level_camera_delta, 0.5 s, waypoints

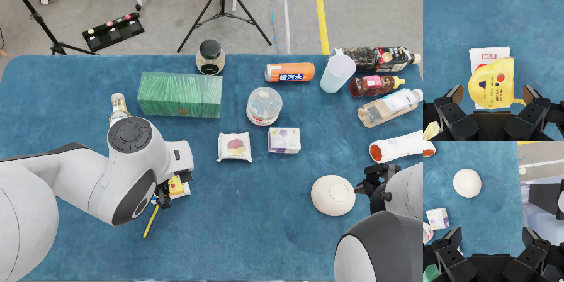R 244 511 63, 0 100 3, -17 3 -98, 85. L -132 760 181, 0 100 -1, 23 -1 -97, 85. Camera 839, -1 93 37, 100 1 0

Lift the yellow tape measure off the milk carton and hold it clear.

L500521502500500500445
